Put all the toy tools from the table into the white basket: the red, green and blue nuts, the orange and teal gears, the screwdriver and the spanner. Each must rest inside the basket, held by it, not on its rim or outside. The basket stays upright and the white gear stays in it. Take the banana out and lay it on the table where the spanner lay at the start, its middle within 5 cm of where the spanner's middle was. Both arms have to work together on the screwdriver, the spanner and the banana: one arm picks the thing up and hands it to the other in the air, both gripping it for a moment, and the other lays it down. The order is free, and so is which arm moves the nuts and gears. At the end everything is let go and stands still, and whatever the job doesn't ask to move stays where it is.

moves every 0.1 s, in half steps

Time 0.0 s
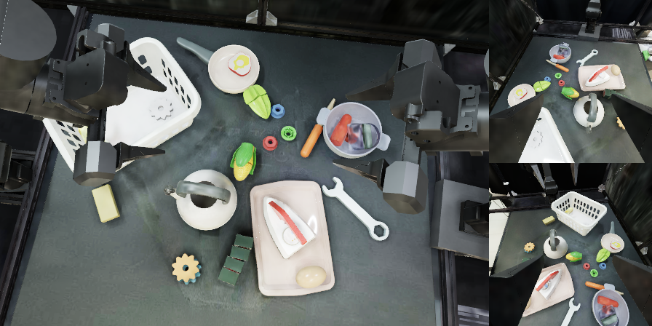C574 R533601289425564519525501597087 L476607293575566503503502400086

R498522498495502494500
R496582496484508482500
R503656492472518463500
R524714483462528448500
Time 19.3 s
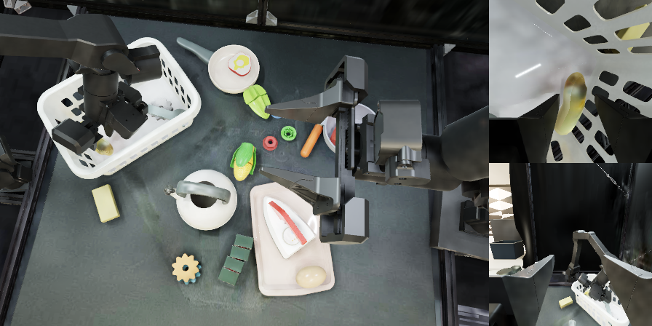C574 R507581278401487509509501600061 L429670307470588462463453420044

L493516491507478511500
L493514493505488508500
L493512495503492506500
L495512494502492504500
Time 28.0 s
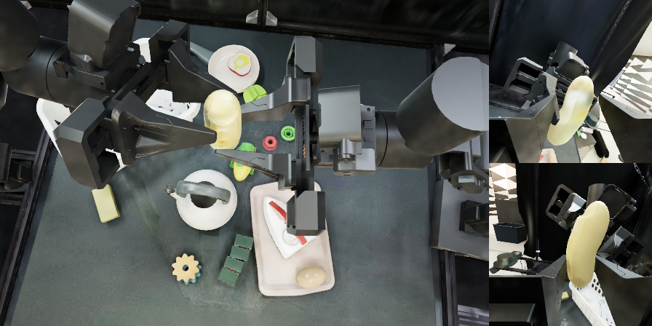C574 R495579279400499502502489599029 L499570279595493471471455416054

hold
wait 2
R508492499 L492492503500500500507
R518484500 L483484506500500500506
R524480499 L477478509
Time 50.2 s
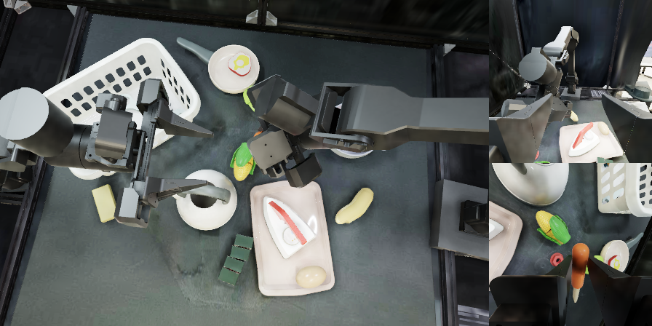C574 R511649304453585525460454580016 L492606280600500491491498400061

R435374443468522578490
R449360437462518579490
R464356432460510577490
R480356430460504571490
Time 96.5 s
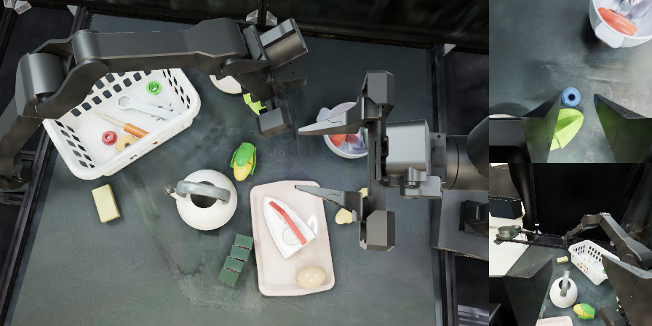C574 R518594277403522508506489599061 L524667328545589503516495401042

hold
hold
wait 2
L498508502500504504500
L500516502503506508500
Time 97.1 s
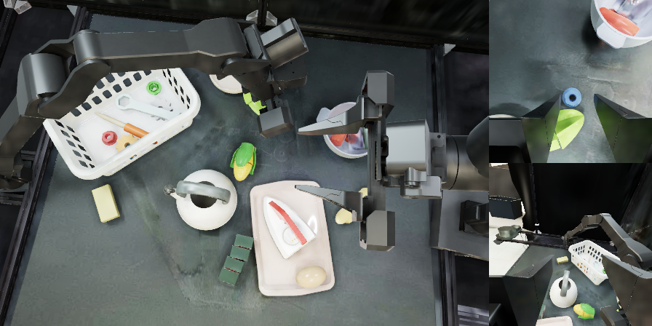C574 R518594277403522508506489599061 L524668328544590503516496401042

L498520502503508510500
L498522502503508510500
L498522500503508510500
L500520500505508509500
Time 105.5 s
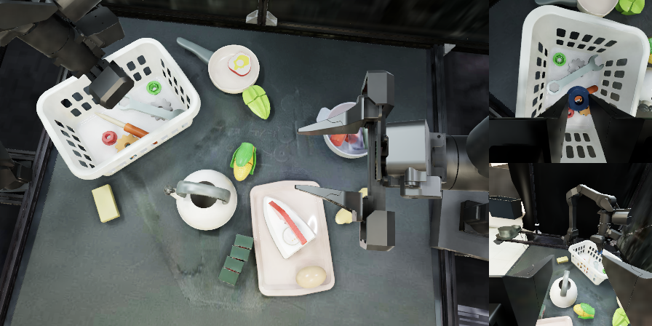C574 R517594277403522508506489599060 L443645326527596504568484429021

L407534456491478505490
L423534460492480505490
L440528468494484503490
L457522477494488503490
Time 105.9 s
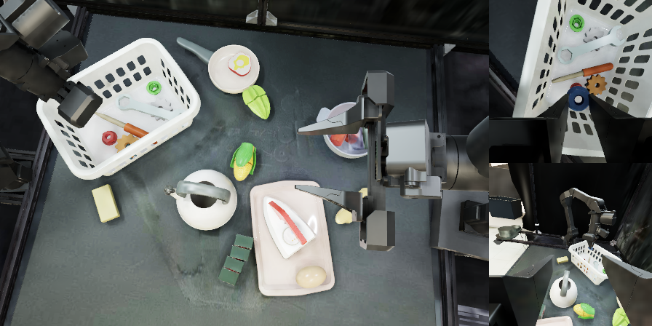C574 R517594277403522508506489599060 L429650320524597503577483438021

L474514487496494502490
L491506493
hold
hold
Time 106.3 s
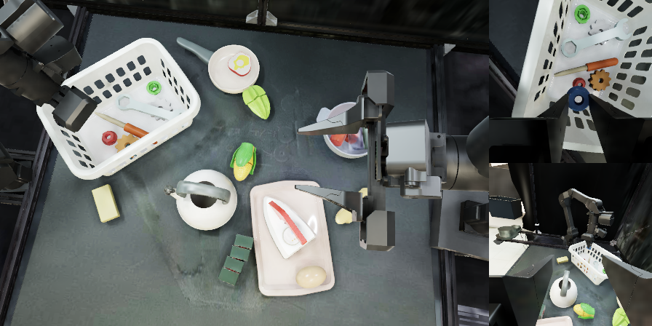C574 R517594277403522508506489599060 L426652318523597502578483440021

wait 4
L498512500503492510490
L496522502506486519490
L494526503507482525490
L496524504505482526490
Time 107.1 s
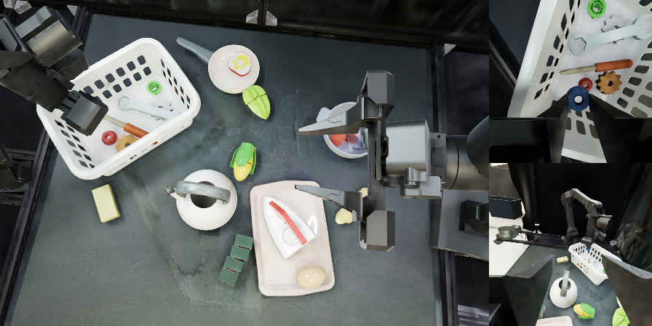C574 R517594277403522508506489599060 L425656318510599507585496447021

L496526502505482528490
L496526502507482527490
L496526502507484525490
L496526502507484525490
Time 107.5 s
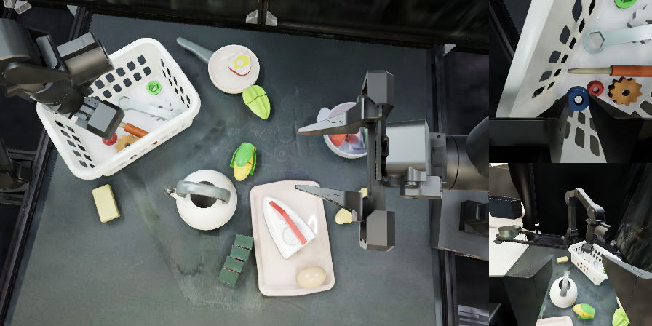C574 R517594277403522508506489599060 L425661318490599512589514457021

L496526502507482527490
L496524502507482527490
L496524502507482525490
L496524502507482525490
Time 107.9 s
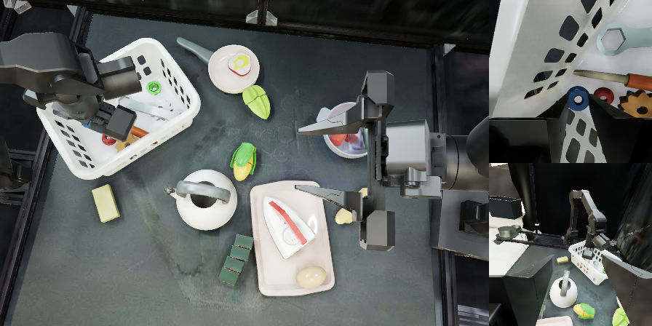C574 R517594277403522508506489599060 L424666319471595515590532470021

L496524502507482525490
L496522502505486526490
L498514502504490516490
L498512502503496506490
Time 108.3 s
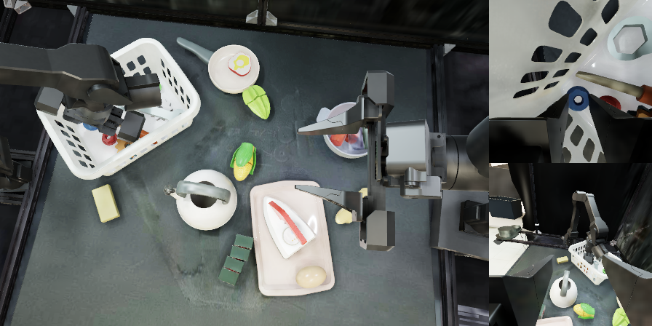C574 R517594277403522508506489599060 L423670319457589515587545478021

L498514502
L498512500
L498510500
L498512502
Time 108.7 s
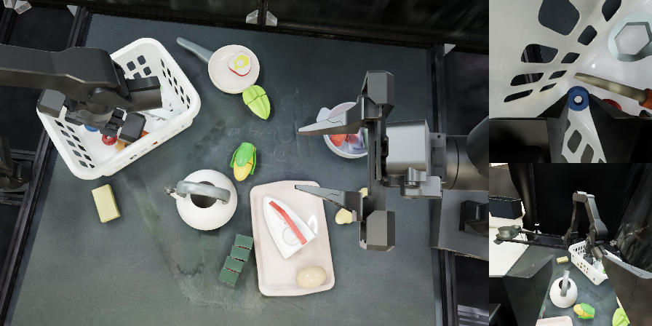C574 R517594277403522508506489599060 L423672319457589515587545479021

L498510502
L498506500
hold
L500500500500500502516
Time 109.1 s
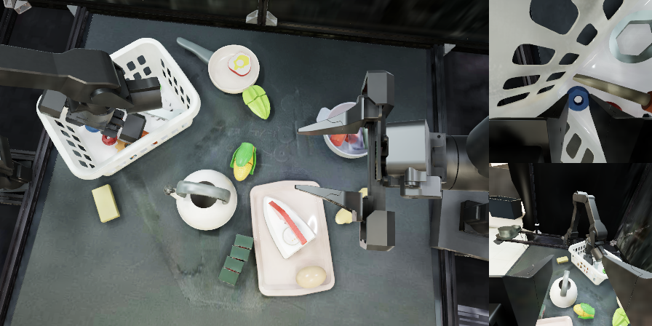C574 R517594277403522508506489599060 L423673320457589515587545479021

L500500500500500502516
L502500500500500500514
hold
hold
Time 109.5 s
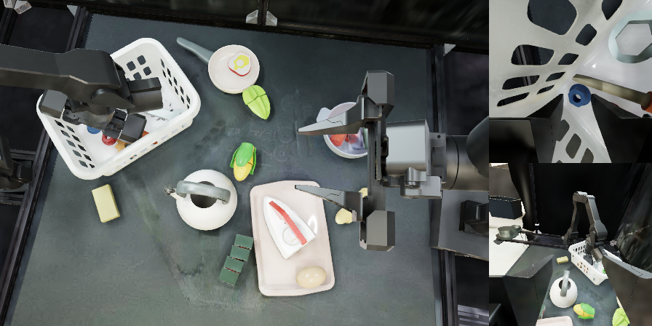C574 R517594277403522508506489599060 L423673320457589515586546479034

hold
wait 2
L502492500
L504484500
L504480500
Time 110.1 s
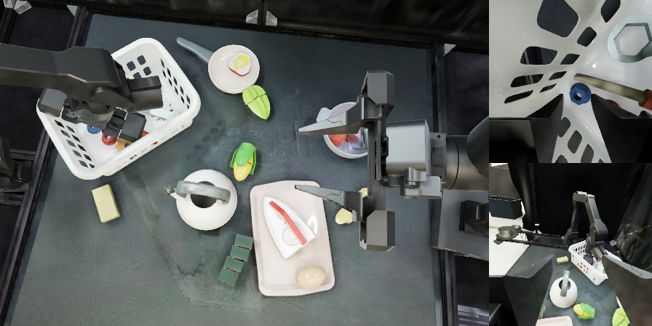C574 R517594277403522508506489599060 L423672320457589515586546479034

L504480500
L504480500499492494500
L506482501500484486500
L504490502501488490500
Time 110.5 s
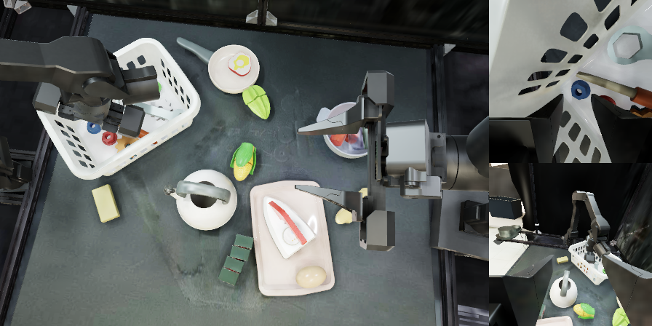C574 R517594277403522508506489599060 L424668320460591513590541484034

hold
hold
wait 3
L510484503499496490500
L533438510496486466500
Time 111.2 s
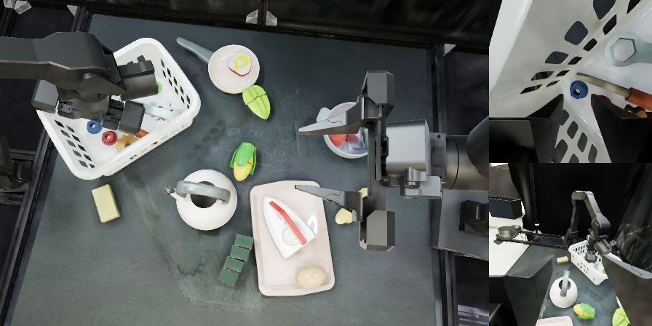C574 R517594277403522508506489599060 L426665320466593512593536487034

L548378517496474442500
L542338517496472430500
L521338510501478434500
L504386502501486454500
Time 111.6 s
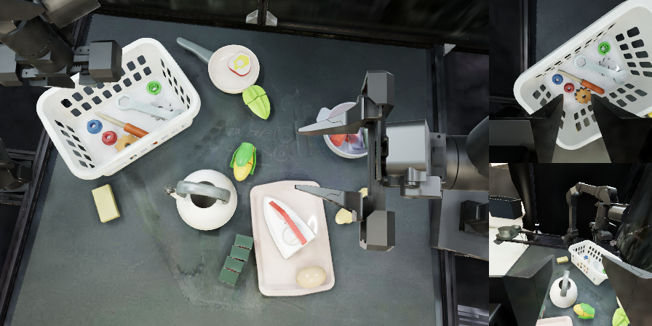C574 R517594277403522508506489599060 L433636323507600507600493504034

L500450498502496480500
L500490498
hold
hold
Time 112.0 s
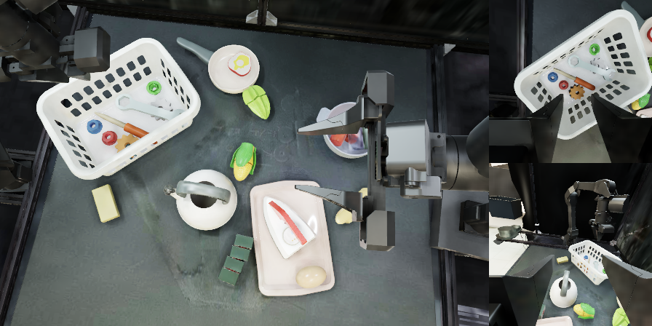C574 R517594277403522508506489599060 L433632323512599508599488504034

hold
hold
hold
hold
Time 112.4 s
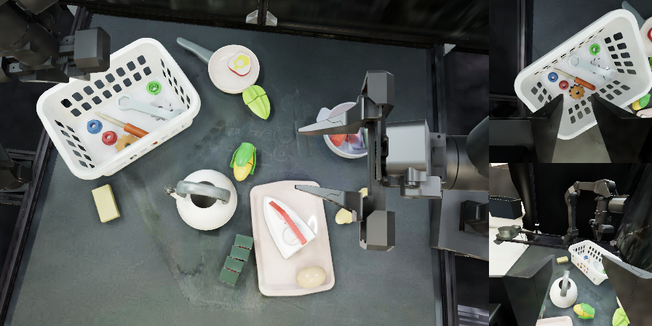C574 R517594277403522508506489599060 L433632323512599508599488504034

hold
hold
hold
hold
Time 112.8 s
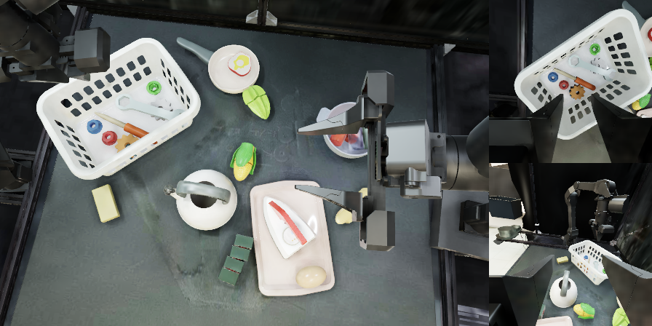C574 R517594277403522508506489599060 L433632323512599508599488504034

hold
hold
hold
hold
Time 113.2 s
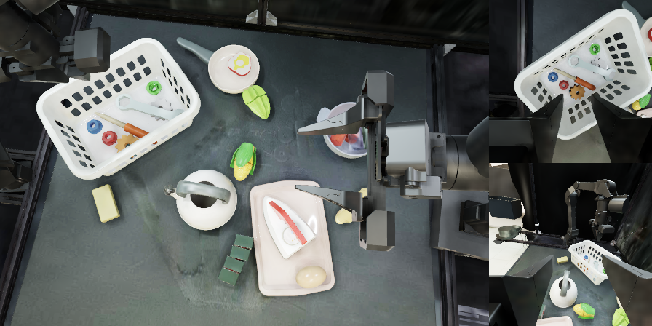C574 R517594277403522508506489599060 L433632323512599508599488504034

done
